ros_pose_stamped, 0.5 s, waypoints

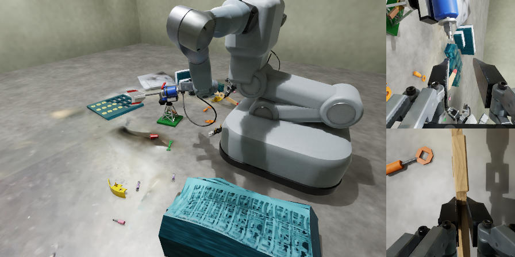R 240 -395 99, 42 12 -90, -28 -93 -25, 11. L 289 124 350, 66 -66 -36, 19 -31 93, 26. Camera -277 1069 770, 41 -73 -54, -87 -49 1
right_pose: {position: {x: 0.2399, y: -0.3953, z: 0.0993}, orientation: {x: -0.961, y: 0.163, z: -0.201, w: 0.095}}
right_gripper: {position: 0.0105}
left_pose: {position: {x: 0.2889, y: 0.1239, z: 0.3502}, orientation: {x: 0.774, y: 0.281, z: 0.243, w: 0.513}}
left_gripper: {position: 0.0258}

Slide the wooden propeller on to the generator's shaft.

right_pose: {position: {x: 0.2630, y: -0.3173, z: 0.1301}, orientation: {x: -0.959, y: -0.123, z: -0.203, w: 0.155}}
right_gripper: {position: 0.0000}
left_gripper: {position: 0.0263}
